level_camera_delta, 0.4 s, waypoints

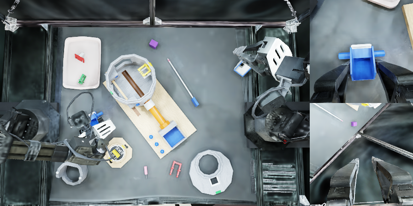R 226 496 173, -58 72 39, -68 -68 26, 24. L -226 818 6, -28 82 50, 86 -1 51, 40. Camera 846, 2 99 10, 100 -2 0

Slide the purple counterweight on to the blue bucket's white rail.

R500500500500500500501 L500477501500495500460
